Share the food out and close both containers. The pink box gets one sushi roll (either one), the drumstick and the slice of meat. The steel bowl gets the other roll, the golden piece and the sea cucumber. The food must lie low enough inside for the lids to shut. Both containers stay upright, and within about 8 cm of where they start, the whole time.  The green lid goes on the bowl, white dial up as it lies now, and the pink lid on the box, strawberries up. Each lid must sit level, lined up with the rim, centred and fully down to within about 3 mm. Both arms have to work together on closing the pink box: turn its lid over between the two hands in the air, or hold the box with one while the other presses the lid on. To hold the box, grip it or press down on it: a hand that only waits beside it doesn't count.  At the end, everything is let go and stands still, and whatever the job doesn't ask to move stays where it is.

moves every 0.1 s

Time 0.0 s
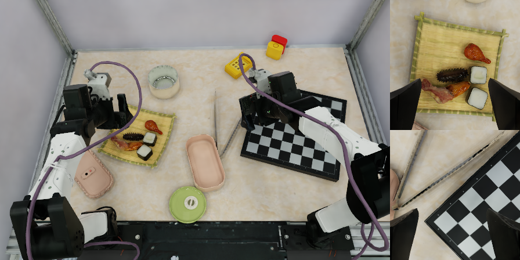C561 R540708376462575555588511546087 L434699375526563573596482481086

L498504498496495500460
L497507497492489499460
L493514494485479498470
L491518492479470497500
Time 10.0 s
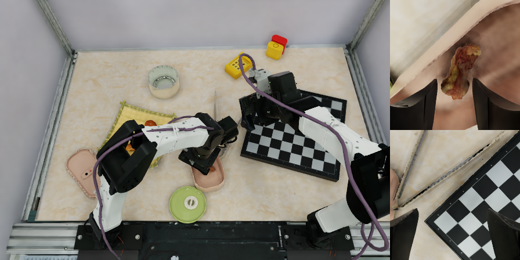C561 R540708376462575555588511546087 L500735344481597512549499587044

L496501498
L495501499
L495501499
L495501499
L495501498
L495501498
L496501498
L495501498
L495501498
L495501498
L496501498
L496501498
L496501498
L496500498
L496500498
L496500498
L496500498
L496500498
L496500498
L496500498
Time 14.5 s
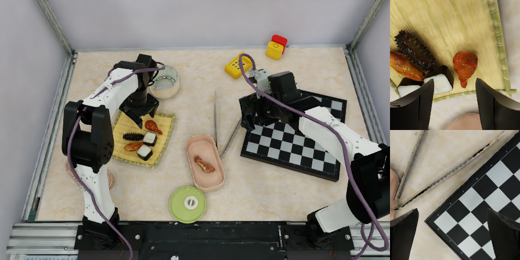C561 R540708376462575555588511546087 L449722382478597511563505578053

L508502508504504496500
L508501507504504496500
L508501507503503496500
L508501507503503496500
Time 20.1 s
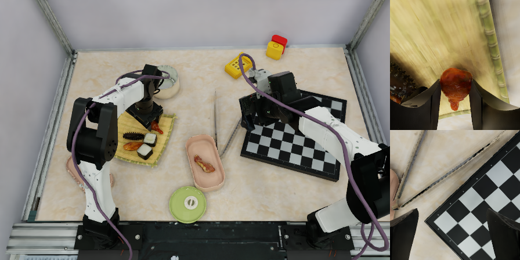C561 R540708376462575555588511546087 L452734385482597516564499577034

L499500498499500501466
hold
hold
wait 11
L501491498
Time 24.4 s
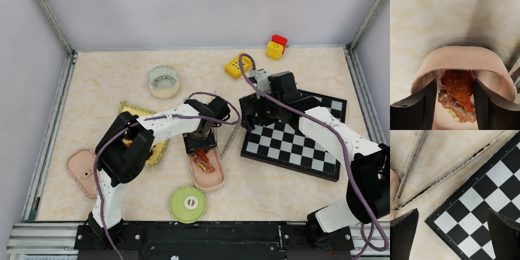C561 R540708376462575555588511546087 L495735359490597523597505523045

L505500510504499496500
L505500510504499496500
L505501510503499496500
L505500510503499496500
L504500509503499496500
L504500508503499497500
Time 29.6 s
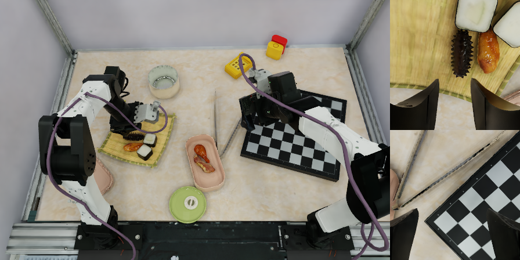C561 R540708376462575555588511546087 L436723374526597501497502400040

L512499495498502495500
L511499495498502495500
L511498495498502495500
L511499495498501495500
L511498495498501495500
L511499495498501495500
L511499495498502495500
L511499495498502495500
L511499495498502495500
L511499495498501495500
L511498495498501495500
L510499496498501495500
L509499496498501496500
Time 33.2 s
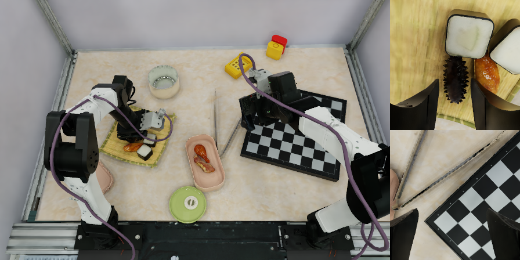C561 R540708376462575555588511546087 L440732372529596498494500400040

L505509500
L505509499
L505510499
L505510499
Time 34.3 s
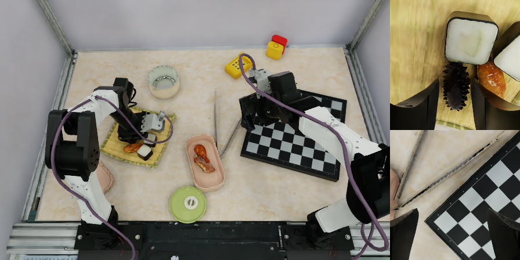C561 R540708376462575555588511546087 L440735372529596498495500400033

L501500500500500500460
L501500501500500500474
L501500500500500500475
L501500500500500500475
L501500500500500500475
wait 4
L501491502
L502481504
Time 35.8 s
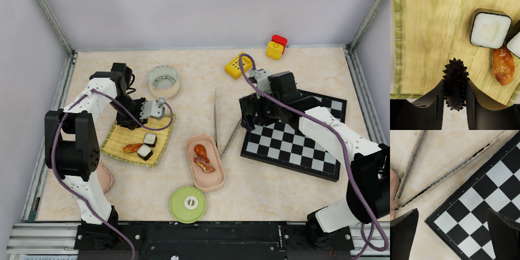C561 R540708376462575555588511546087 L442721380529596504493506400025

L525462540508505499490
L531477552510507498490
L535487562512507498490
L535488569515508498490
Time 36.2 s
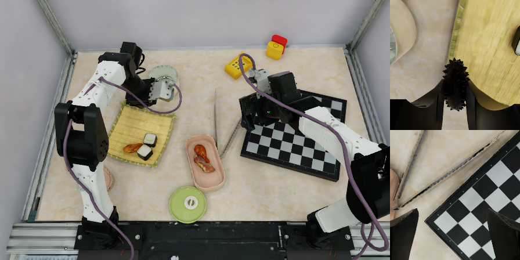C561 R540708376462575555588511546087 L451715396531594512487516402025

L536483573518509497490
L537479578521509497490
L531485569519508497490
L525493558516506497490
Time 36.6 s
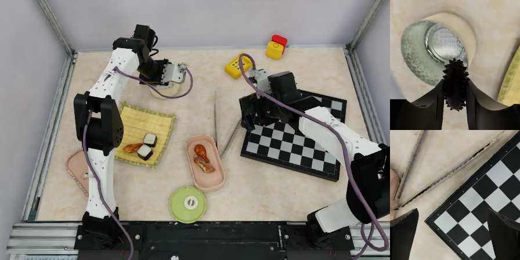C561 R540708376462575555588511546087 L461713418535591524480532407025

L517502543511504498490
L513506537509502498490
L510501528508502498490
L508494519507501498490
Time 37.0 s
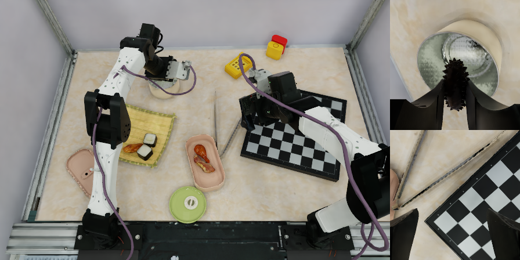C561 R540708376462575555588511546087 L463718426536590527479536409025

L506488512506501498490
L506484511507501498490
L506484510506501498490
L506486509506501498490
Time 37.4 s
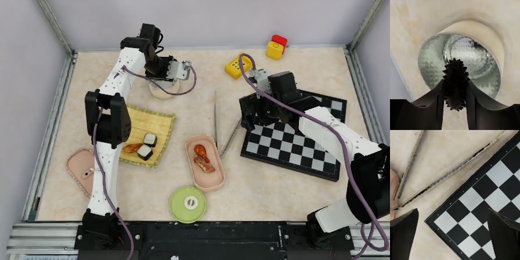C561 R540708376462575555588511546087 L463718427536589528479536409025

L506486509506501498490
L505486509506501498490
L505486508505501498490
L505487508505501499490
L505486507505501499490
L505487507505501499490
L505487507505501499490
L505487507505501499490
L505487507505501499490
L505487507505501499490
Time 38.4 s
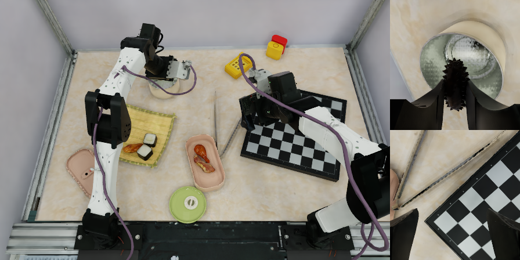C561 R540708376462575555588511546087 L464718427536589528479537410025

L505487507505501499490
L504488507504501499490
L502490505503500499490
L500494503
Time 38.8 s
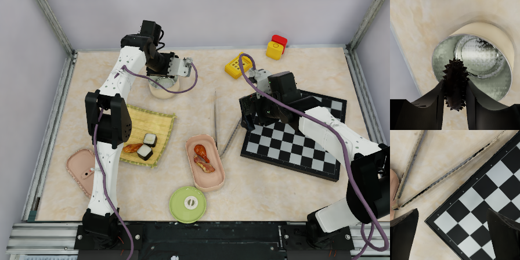C561 R540708376462575555588511546087 L465715429537587531478541411025

hold
L499502499
L499501499
L499501499
L499501499
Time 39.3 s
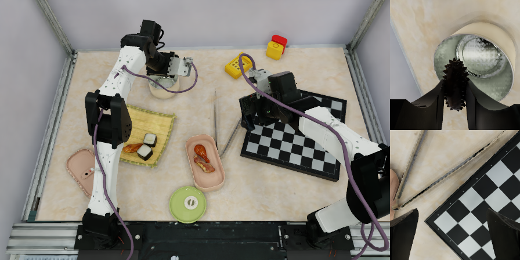C561 R540708376462575555588511546087 L465714429537587532478542412025

L499502498
L499503498
L499503498
L499512500
L500520501497500500490
L501529503496500501490
L501538503494500501490
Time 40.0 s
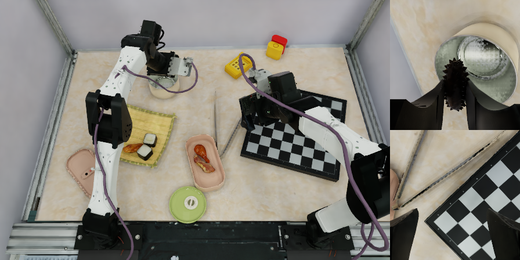C561 R540708376462575555588511546087 L465717430537587532478541412025

L502542504493500501490
L502538505495500501490
L501530504497500500490
L501526503
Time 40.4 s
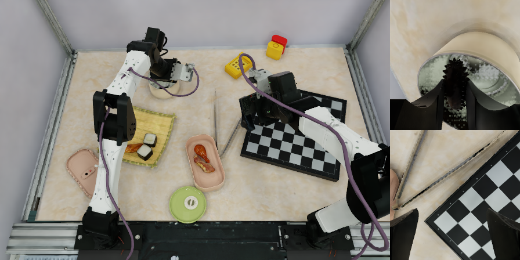C561 R540708376462575555588511546087 L466726432536589528478538410025

L501523504
L501527503
L500527499496500501490
L500522497496500501490
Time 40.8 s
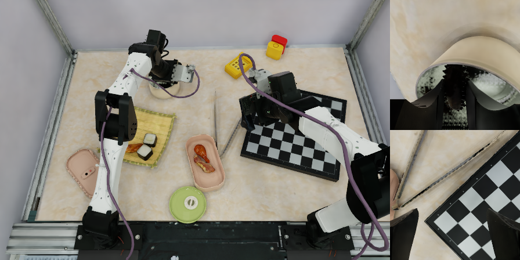C561 R540708376462575555588511546087 L466731434536589529478538410025

L499515497496500500514
L499508498498500500509
L499507498498500500508
L498509496
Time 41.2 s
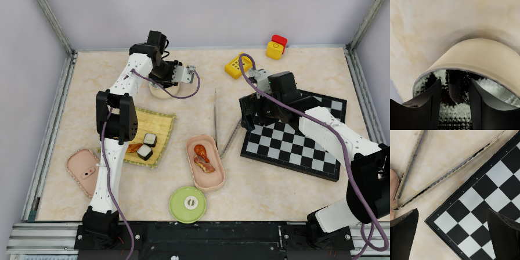C561 R540708376462575555588511546087 L467731434536589529478538410034

L498509496
L499509496
L498509496
L498509496
L498508496
L498509496
L498509496
L499509496
L499509496
L499509496497500500500
L498509496
L498509496
L498509496
L498509496497500500500
L499509496497500500500
L499508496
L498508496
L499508496
L499509496497500500500
L498508496
L498508496
L499508496
L499509496497500500500
L498508496497500500500
L499508496497500500500
L499508496
L499508496497500500500
L499508496497500500500
L498499494
L498489492498500500500
L497469488500500499500
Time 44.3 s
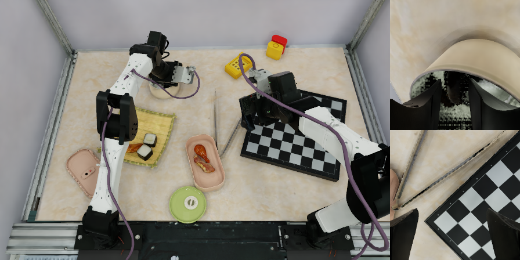C561 R540708376462575555588511546087 L466732433536589527477537410033

L497452485503500499500
L495436478504500499500
L493424472505500498500
L492434464502490496529
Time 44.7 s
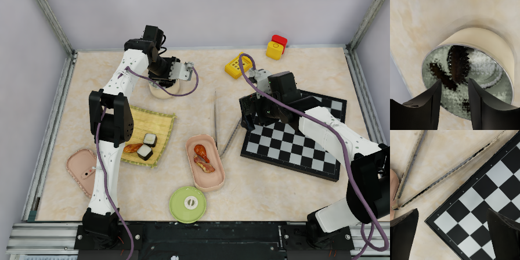C561 R540708376462575555588511546087 L465719429537588530478540411037

L490455455498481494529
L489482448493468491522
L489495450492460489500
L489498454494453489500
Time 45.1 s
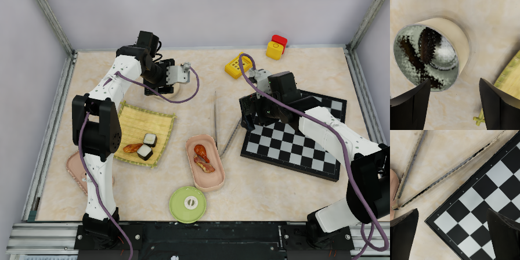C561 R540708376462575555588511546087 L462715411534589529502530405062

L488496458496449488500
L487493459497447488500
L487492460497446488500
L487493459497446488500
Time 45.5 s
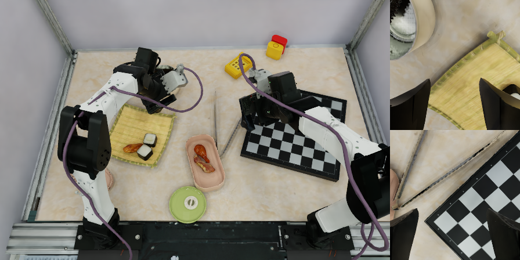C561 R540708376462575555588511546087 L459717395527590535546520413062

L487497457496445488500
L486500455495445488500
L486501454495445488500
L486504458496448489500
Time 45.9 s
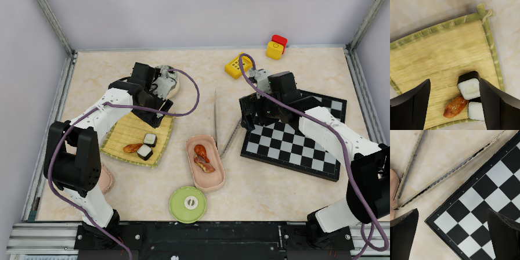C561 R540708376462575555588511546087 L456718382519591537579509439062

L487507461497452490500
L491510476499465493500
L494513489501477496500
L497509500503486498500
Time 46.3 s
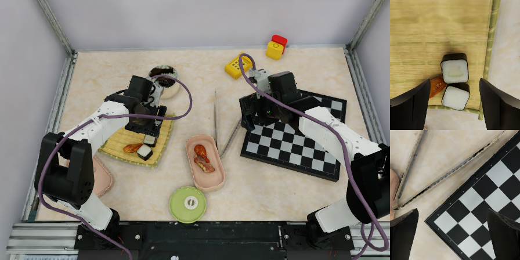C561 R540708376462575555588511546087 L454722371512592536595499470062

L497505503504491499500
L497502503504494500500
L496501502504495501500
L495501501503496502500
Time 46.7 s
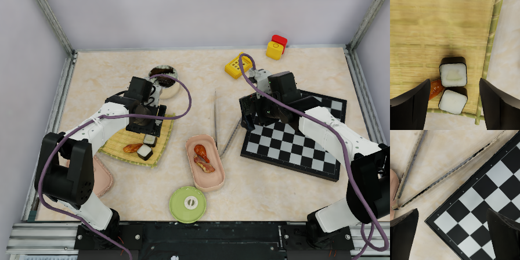C561 R540708376462575555588511546087 L455722372513592538596498474062

L495501500503496502500
L495501500502497502500
L495501500502497502500
L495501500502497502500
L495501500502497502500
L495501500502497502500
L495501500502497502500
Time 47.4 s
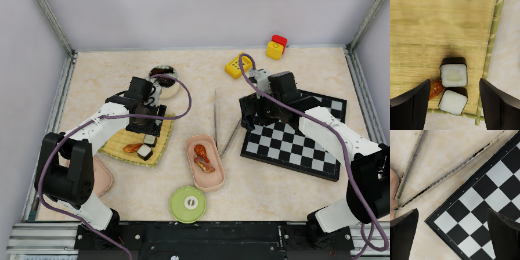C561 R540708376462575555588511546087 L454723372512592538597498474062

L495501500502497502500
L497500499
L498498501
L500496501
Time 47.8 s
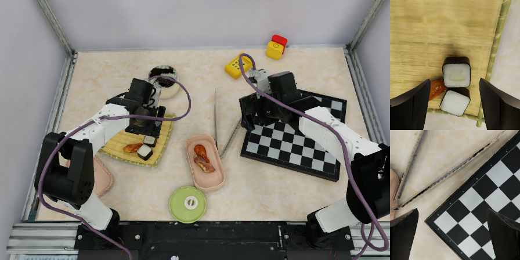C561 R540708376462575555588511546087 L453724372510592539597500476062

L500496501
L500497501
L500497501
L500497500
L499497500
L500497500
L500496500
L500496501
L500496501
L499499501
L499502501502498499500
L499504501
L499505501501497499500
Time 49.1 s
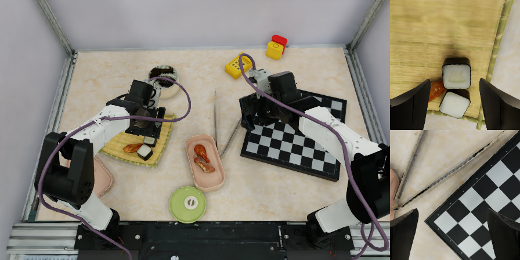C561 R540708376462575555588511546087 L453725371509592539597500477062

L499505503502497500500
L500505503502497500500
L499508502
L500510501
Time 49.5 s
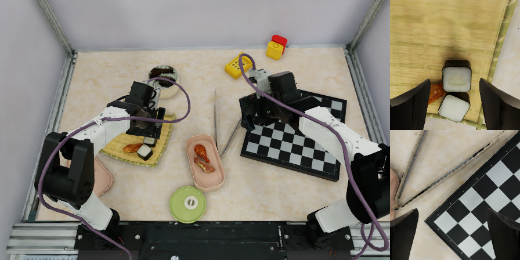C561 R540708376462575555588511546087 L453726372509591540598500479062

L500510502
L500511501
L500513501
L499513500
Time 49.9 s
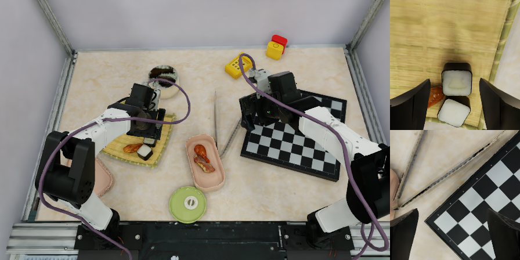C561 R540708376462575555588511546087 L453728372509591541598500480062

L499513500
L500513500
L500513501
L500513501
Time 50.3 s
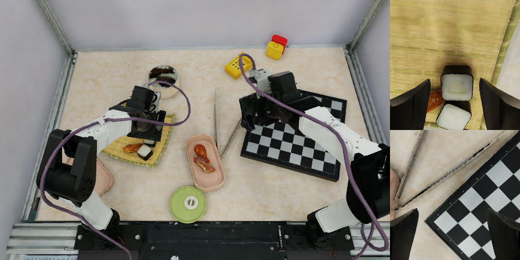C561 R540708376462575555588511546087 L453731372509591541598500480062

L500514501
L499512500
L499513500
L499513500
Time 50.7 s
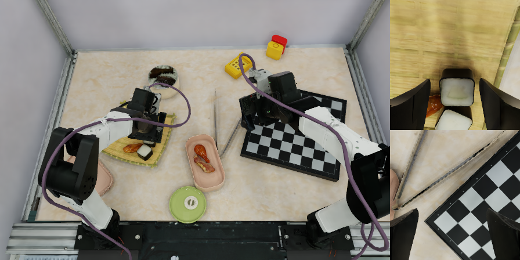C561 R540708376462575555588511546087 L453733372509591541598500480062

L500513501
L499513500
L499514500
L499516498
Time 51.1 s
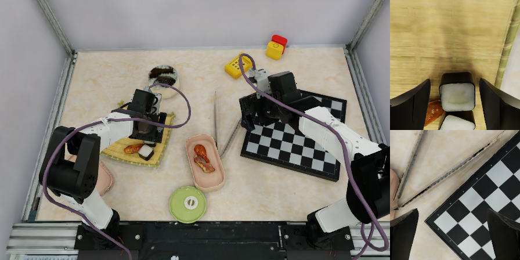C561 R540708376462575555588511546087 L454734373509590543598499480062

L500500500500500500500
L500500500
hold
hold
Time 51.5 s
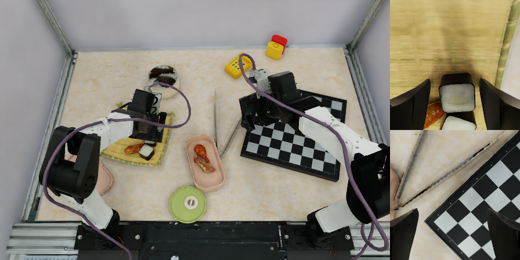C561 R540708376462575555588511546087 L454734373510590544598499480062

L500501499499500500460
L500501499499500500460
L499501499499500501460
L498501499499500501461
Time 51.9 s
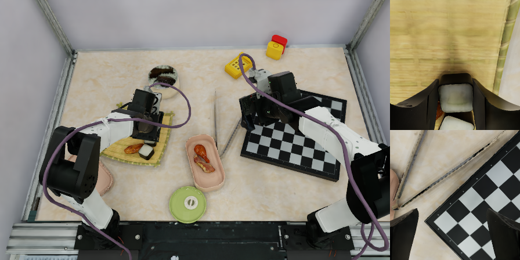C561 R540708376462575555588511546087 L454734373510589544598499480040

L498501499499500501460
L498501499499500501460
L498501499
L498501499
L498501499
L498501499
L498501499
L498501499
L499501499
L499501499
hold
L499501499
L499501499
L499501499
L499501499
L499501499
hold
